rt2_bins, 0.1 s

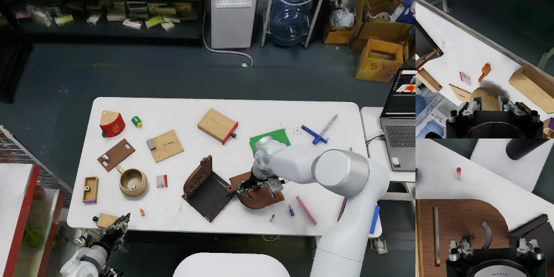R 471 -122 77, -9 19 -98, -42 88 21, 65. L 376 321 81, 79 -20 -59, -18 83 -53, 30. Camera 48 -13 1338, 46 3 -89, 3 -100 -2

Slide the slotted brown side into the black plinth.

0 128 129 128 128 129 127 186 128 124 127 125 128 127 170
